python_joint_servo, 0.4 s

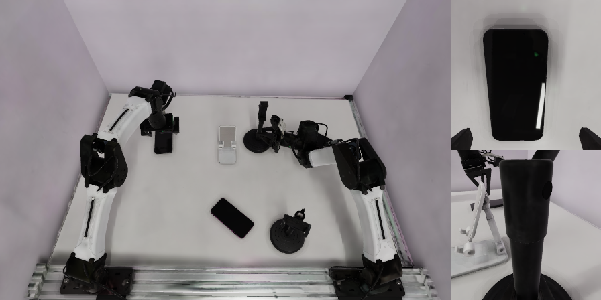R joints 16 145 83 53 -51 -9, 522 -109 65, 38 92 -10, 93 -38 2, 17. L joints -16 143 134 -70 -3 -22, 514 267 68, 20 1 -98, 10 -99 1, 94. Camera -103 34 888, 55 -1 -84, 0 -100 1
right.servo_j([0.281, 2.526, 1.449, 0.922, -0.887, -0.152])
right.gripper.move(0.017)
left.servo_j([-0.272, 2.499, 2.340, -1.214, -0.055, -0.381])
left.gripper.move(0.094)

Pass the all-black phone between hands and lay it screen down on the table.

right.servo_j([0.280, 2.538, 1.446, 0.886, -0.890, -0.160])
right.gripper.move(0.000)
left.servo_j([-0.259, 2.541, 2.367, -1.258, -0.057, -0.374])
